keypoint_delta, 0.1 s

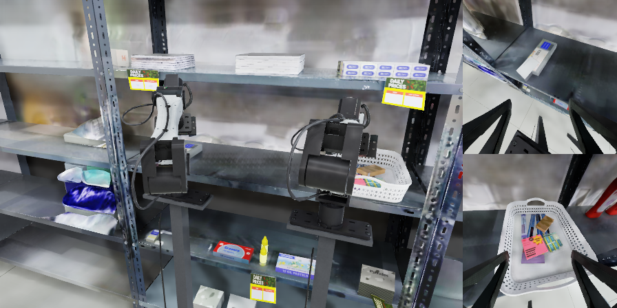R 390 316 896, 50 47 73, 85 -12 -51, 96. L -187 297 992, -11 65 75, 99 0 14, 86. Camera 473, 0 35 94, 100 -1 0

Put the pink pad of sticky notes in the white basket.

R494483489488487511499499510 L500500500504500500496500499
